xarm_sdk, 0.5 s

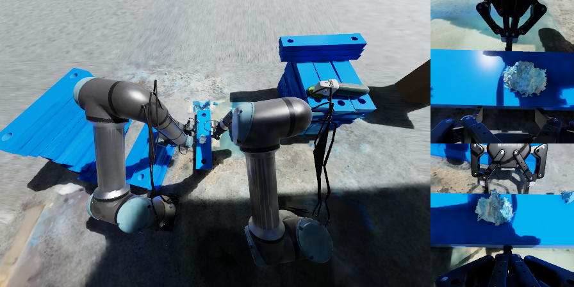R 537 112 32, -7 49 -87, 99 15 0, 0. L 519 245 20, 7 -49 -87, -99 -15 1, 88. Camera 73 -3 940, 41 9 -91, 11 -99 -5
right.set_servo_cartesian([537.1, 112.1, 31.9, 179.8, -29.7, 98.7])
right.set_gripper_position(0)
left.set_servo_cartesian([519.0, 244.6, 20.1, 179.5, -29.6, -81.4])
left.set_gripper_position(850)

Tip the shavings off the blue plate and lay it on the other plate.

right.set_servo_cartesian([536.1, 116.6, 41.0, 179.5, -30.1, 99.0])
right.set_gripper_position(2)
left.set_servo_cartesian([519.8, 241.8, 29.7, 179.7, -30.1, -81.5])
